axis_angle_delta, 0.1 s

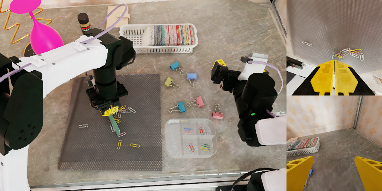R 365 -309 107, 96 -12 -25, -15 -98 -12, 93. L 260 84 50, -30 5 -95, 41 -90 -18, 1. Camera -21 -11 703, 45 -1 -89, -5 -100 -1

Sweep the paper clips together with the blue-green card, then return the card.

right position: 0.0 0.0 0.0
left position: -1.5 -2.0 2.7; rotation: -0.27 -0.06 -0.96 19.5; gripper: 0.0
